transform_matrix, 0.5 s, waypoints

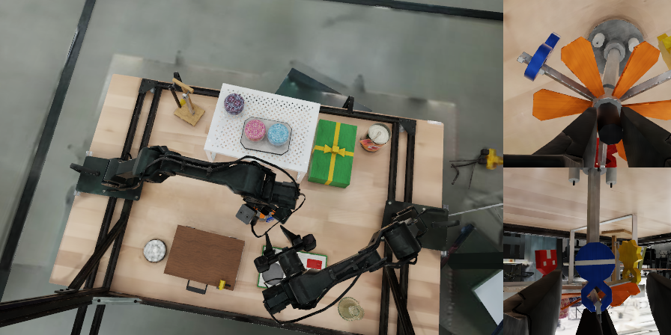R -99 -58 127, 76 50 -43, -55 84 1, 43. L -25 -11 158, -1 -14 -99, 45 88 -13, 11. Camera -198 -5 1147, 27 4 -96, 16 -99 0
right matrix: -0.360 -0.546 0.756 -0.099 -0.228 0.838 0.496 -0.058 -0.905 0.006 -0.426 0.127; gripper: 0.043
left matrix: -0.893 0.450 -0.011 -0.025 0.447 0.883 -0.141 -0.011 -0.054 -0.130 -0.990 0.158; gripper: 0.011

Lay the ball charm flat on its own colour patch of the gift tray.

right matrix: -0.378 -0.532 0.757 -0.086 -0.281 0.846 0.454 -0.051 -0.882 -0.041 -0.470 0.122; gripper: 0.042
left matrix: -0.896 0.445 -0.011 -0.025 0.442 0.886 -0.138 -0.010 -0.052 -0.128 -0.990 0.158; gripper: 0.000
